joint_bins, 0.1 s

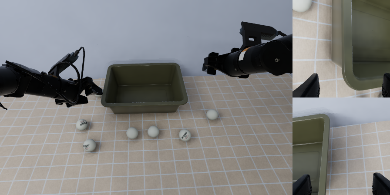R joints 16 90 -65 -6 22 25, 429 -178 224, 72 16 -67, 4 -98 -20, 64. L joints 7 102 -63 -61 41 38, 422 205 131, 48 -50 -72, 0 -82 57, 61. Camera 8 26 537, 70 1 -71, -1 -100 -2

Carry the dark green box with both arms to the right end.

130 135 123 127 128 130 161 128 128 128 128 129 128 154
